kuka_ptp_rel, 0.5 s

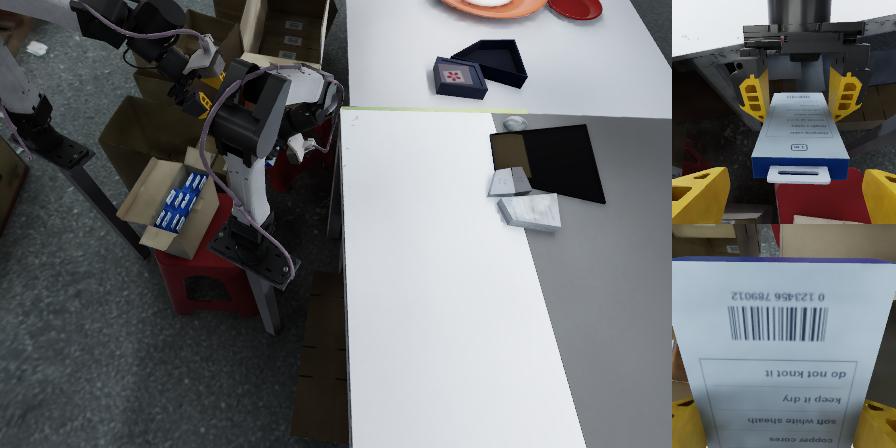R joints 1 96 61 -73 -45 67, 224 -186 120, -22 71 -67, -95 -30 0, 66. L joints -62 95 81 -30 7 8, 205 -111 224, 23 -68 -69, -95 -31 -2, 66. Camera -275 -604 865, 46 17 -87, 47 -88 7

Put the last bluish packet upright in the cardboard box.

R: GRIP(60.9)
L: PTP_REL {A1 -0.25, A2 1.63, A3 -0.07, A4 1.53, A5 -0.49, A6 0.04}
L: GRIP(67.5)
